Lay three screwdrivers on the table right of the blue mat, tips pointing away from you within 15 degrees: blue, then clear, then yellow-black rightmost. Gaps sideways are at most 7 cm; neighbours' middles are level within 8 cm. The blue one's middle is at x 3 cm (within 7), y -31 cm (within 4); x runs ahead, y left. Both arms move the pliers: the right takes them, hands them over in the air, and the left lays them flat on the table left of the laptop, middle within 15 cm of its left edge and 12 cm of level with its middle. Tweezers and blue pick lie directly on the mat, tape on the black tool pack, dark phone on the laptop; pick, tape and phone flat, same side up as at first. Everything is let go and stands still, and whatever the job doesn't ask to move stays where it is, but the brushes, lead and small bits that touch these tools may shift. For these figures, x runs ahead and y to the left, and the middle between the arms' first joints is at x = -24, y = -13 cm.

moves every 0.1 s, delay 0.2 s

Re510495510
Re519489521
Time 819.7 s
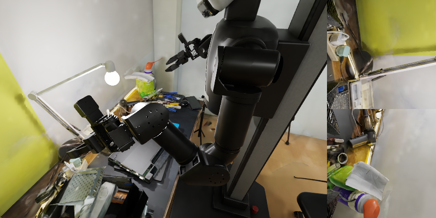C537 R500616516418557507506496600092e610610467 L424617357429557542552502585092e538613334

R503500502e524486525
R503500503e523484525
R503501503e522482525
R503501503e522480524
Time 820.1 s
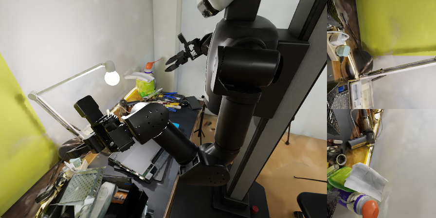C537 R499616515418556507506496600092e616606474 L424617357429557542552502585092e538613334

R503502503e521479524
R503502504e517480521
R503502503
R502502502
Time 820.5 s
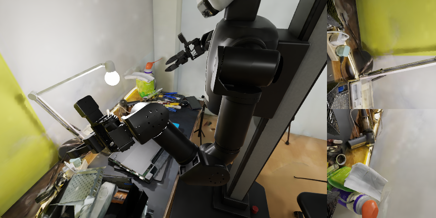C537 R500616515418556507506496600092e624599483 L424617357429557542552502585092e538613334

hold
hold
R505504493498502492500
R510509485497504484500
R505499482498503485500
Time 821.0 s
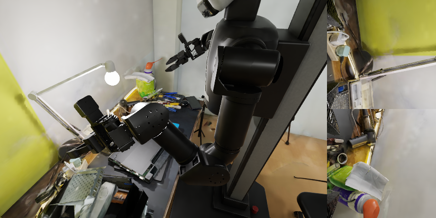C537 R501618515420560507507497600092e624597486 L424617357429557542552502585092e538613334

R502498481497503486500
R514506483496506479500e494437583
R521507479494507474500e492417592
R530512477493510468500e484405592
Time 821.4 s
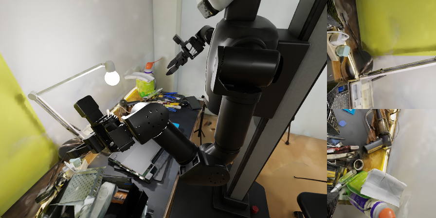C537 R502621509430571508509498600092e613597497 L424617357429557542552502585092e538613334

R538519478492512462500e473400585
R543525481493513459500e462397573
R542526485496512460500e452394559
R533522490499508468500e455433533
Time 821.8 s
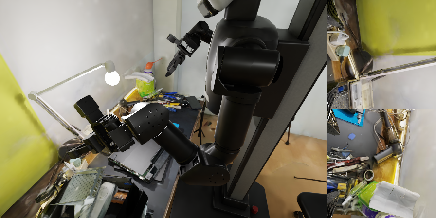C537 R506622497453588503516505599092e607574520 L424617357429557542552502585092e538613334

R522514493500505479500e468488509
R511508490498504485500
R501503492498501494500
R500502493498501496500e490501501
